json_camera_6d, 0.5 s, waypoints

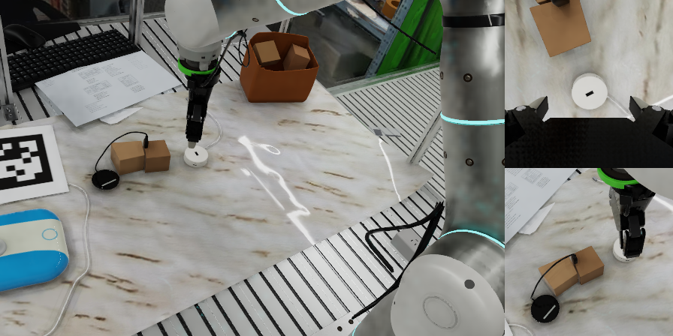R -144 -84 1097, -21 66 72, -4 -74 67, 87. Camera 831, 23 -68 -70
{"arm": {"position": [-0.144, -0.084, 1.097], "rotation": [-0.976, -0.117, -0.183, -0.037, -0.743, 0.668], "gripper": 0.087}}

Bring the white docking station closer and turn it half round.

{"arm": {"position": [-0.132, -0.061, 1.124], "rotation": [-0.895, 0.139, -0.425, -0.387, -0.717, 0.580], "gripper": 0.088}}
